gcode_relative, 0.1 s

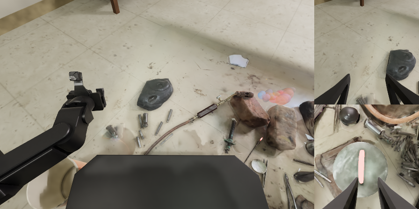R -29 -634 144, 23 -55 -81, -91 -41 3, 32. L 520 269 329, 86 7 -50, 9 -100 1, 58. Base. Camera 219 27 765, 49 1 -87, 1 -100 -1

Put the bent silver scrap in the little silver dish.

T1 G91 G1 X8.0 Y9.7 Z10.3 A2.1 B2.5 C0.3 S32.3
T2 G91 G1 X0.0 Y0.0 Z0.0 A0.0 B0.0 C0.0 S59.4
